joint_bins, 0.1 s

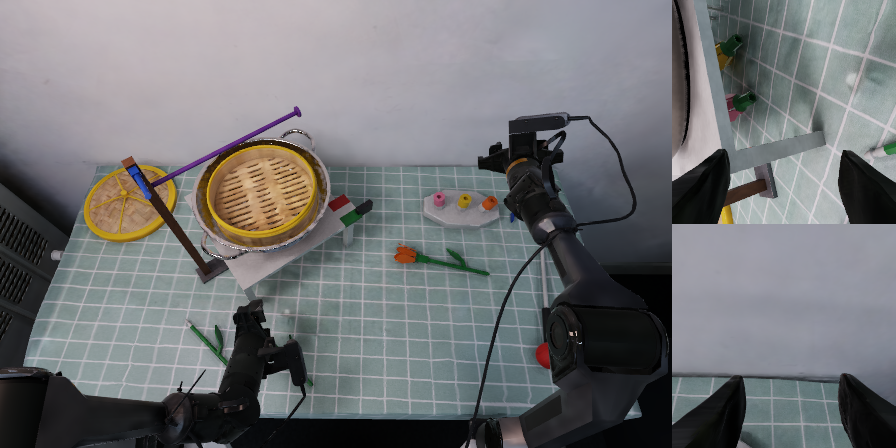R joints -2 100 -72 -65 13 52, 519 -368 231, 84 -25 -49, -11 -95 29, 49. L joints -80 81 -23 71 55 -55, 200 131 107, 79 0 -62, -61 -15 -78, 59. Camera -17 -15 849, 50 1 -87, 1 -100 0

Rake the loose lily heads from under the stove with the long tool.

121 126 134 124 123 129 126 128 132 131 136 128 125 152
